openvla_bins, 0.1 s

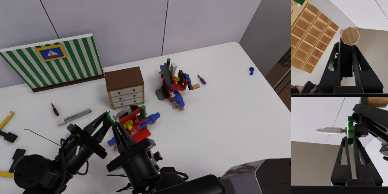R -67 68 436, -50 -77 38, -81 57 9, 7. L -94 52 474, 60 -72 35, -59 -69 -42, 16. Camera 663, 0 -52 -85

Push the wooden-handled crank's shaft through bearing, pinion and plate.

126 129 128 128 128 128 0 128 128 128 128 128 128 0
